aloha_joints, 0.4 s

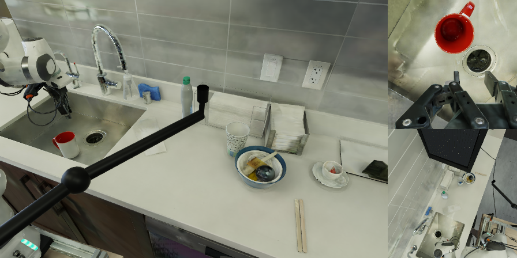R joints 7 14 12 -128 -9 142 81, 522 180 46, 2 -2 -100, 82 58 1, 39. Camera -161 -637 722, 72 23 -65, 30 -95 -1
[0.126, 0.241, 0.214, -2.228, -0.149, 2.483, 1.419, 0.47]

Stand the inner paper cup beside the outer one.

[0.024, 0.075, 0.196, -2.270, -0.062, 2.358, 1.204, 0.47]
